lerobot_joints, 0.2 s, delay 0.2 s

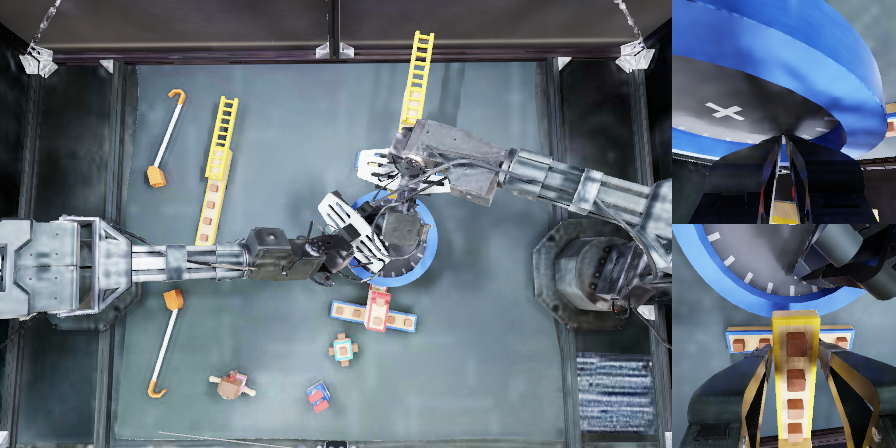R joints -24 8 9 2 72 -104, 151 -109 116, -3 0 -100, 17 99 -1, 31. L joints 4 26 9 53 26 97, 110 -89 60, 38 -55 -74, 75 65 -9, 0. Camera 0 -7 853, 11 1 -99, 0 -100 -1
{"right_j1.pos": -24.3, "right_j2.pos": 8.0, "right_j3.pos": 9.4, "right_j4.pos": 1.9, "right_j5.pos": 71.8, "right_j6.pos": -104.4, "right_grip.pos": 50, "left_j1.pos": 3.6, "left_j2.pos": 26.2, "left_j3.pos": 9.5, "left_j4.pos": 52.5, "left_j5.pos": 26.1, "left_j6.pos": 97.4, "left_grip.pos": 0}

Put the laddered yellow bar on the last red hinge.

{"right_j1.pos": -24.3, "right_j2.pos": 6.5, "right_j3.pos": 7.1, "right_j4.pos": 1.3, "right_j5.pos": 72.5, "right_j6.pos": -104.3, "right_grip.pos": 0, "left_j1.pos": 3.6, "left_j2.pos": 28.1, "left_j3.pos": 10.5, "left_j4.pos": 50.2, "left_j5.pos": 26.3, "left_j6.pos": 97.2, "left_grip.pos": 0}
